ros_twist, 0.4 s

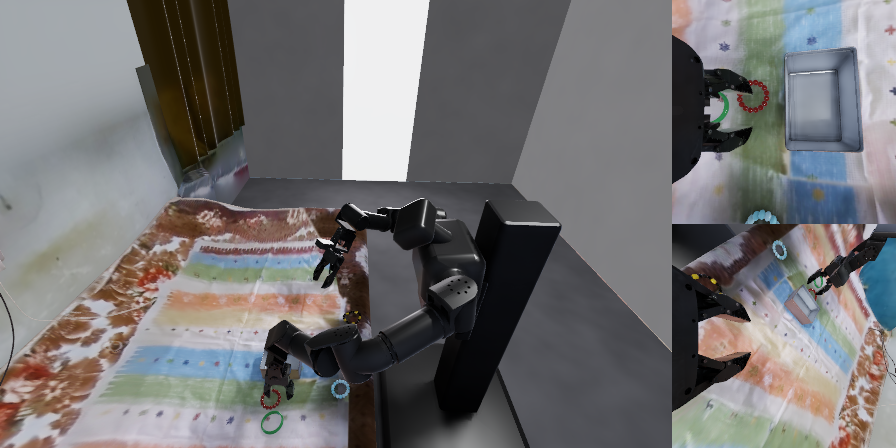R 421 -217 187, 44 39 -81, 65 -76 -1, 30. L 526 208 36, 7 0 -100, -100 0 -7, 30. Camera 283 825 1173, 5 -84 -54, -100 -6 0

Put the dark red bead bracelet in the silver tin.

right_twist: {linear: {x: 0.000, y: 0.000, z: 0.000}, angular: {x: 0.00, y: 0.00, z: 0.00}}
right_gripper: {position: 0.030}
left_twist: {linear: {x: 0.004, y: -0.004, z: -0.020}, angular: {x: 0.00, y: 0.00, z: 0.00}}
left_gripper: {position: 0.030}
